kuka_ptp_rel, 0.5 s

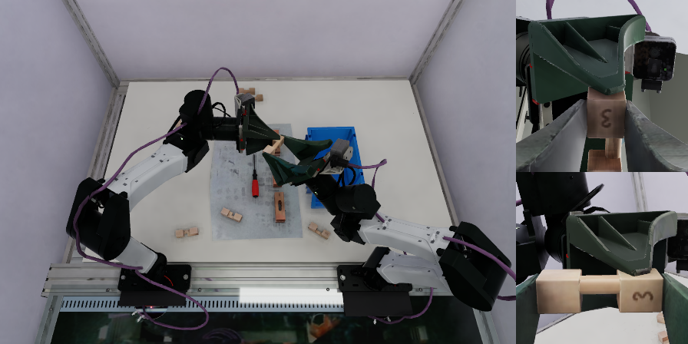R joints 51 64 23 73 1 13, 220 -31 343, 55 64 54, 82 -54 -20, 65. L joints -30 88 62 24 62 -101, 250 -26 332, -3 -100 -2, 23 -2 97, 19. Camera -173 1 948, 48 2 -88, 1 -100 -2

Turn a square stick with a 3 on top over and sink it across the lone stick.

R: PTP_REL {A1 -0.22, A2 0.41, A3 -0.08, A4 0.48, A5 -0.60, A6 0.39}
R: GRIP(23.4)
L: PTP_REL {A1 0.54, A2 -0.22, A3 -0.26, A4 0.02, A5 0.03, A6 0.02}
L: GRIP(57.7)
